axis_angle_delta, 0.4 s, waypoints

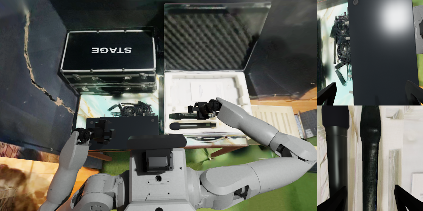R 421 -256 142, 10 37 -92, 100 -2 10, 62. L 312 270 234, 26 -45 -86, -94 9 -33, 89. Camera 51 -14 1364, 34 0 -94, -5 -100 -1

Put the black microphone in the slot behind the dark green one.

right position: -0.6 -3.0 2.0; rotation: -0.59 0.05 -0.81 1.2; gripper: 7.1
left position: 0.0 0.0 0.0; rotation: -0.17 0.47 -0.87 0.7; gripper: 9.0
